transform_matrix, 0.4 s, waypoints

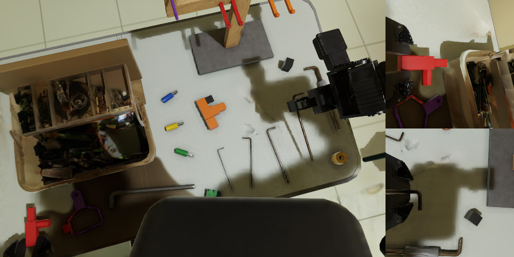R 326 -296 58, 23 11 -97, 10 -99 -8, 7. L 142 423 40, 77 3 -63, -10 -98 -17, 24. Camera 156 24 780, 23 -5 -97, -23 -97 0
right matrix: 0.967 0.104 0.233 0.326 0.082 -0.991 0.105 -0.296 0.241 -0.083 -0.967 0.058; gripper: 0.007
left matrix: 0.626 -0.105 0.773 0.142 -0.201 -0.979 0.030 0.423 0.754 -0.174 -0.634 0.040; gripper: 0.024

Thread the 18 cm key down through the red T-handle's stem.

right matrix: 0.940 0.085 0.330 0.345 0.039 -0.989 0.141 -0.290 0.339 -0.120 -0.933 0.077; gripper: 0.000
left matrix: 0.579 -0.171 0.797 0.145 -0.299 -0.954 0.012 0.412 0.758 -0.246 -0.604 0.050; gripper: 0.000
